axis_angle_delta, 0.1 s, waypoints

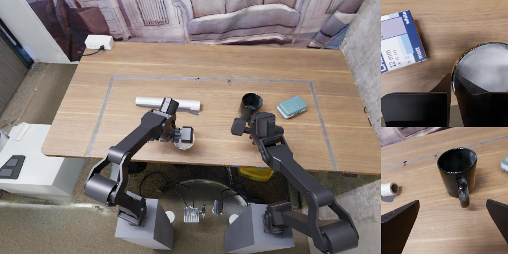R 351 -179 132, 83 6 -56, -6 -98 -19, 86. L 300 135 75, 29 -15 -95, -9 -99 13, 2. Camera -134 34 903, 51 3 -86, 5 -100 -1

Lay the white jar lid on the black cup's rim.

right position: -0.2 0.3 0.2; rotation: 0.86 0.50 -0.14 2.2; gripper: 8.6
left position: 0.1 -0.5 0.3; rotation: -0.42 -0.85 -0.32 2.6; gripper: 0.0
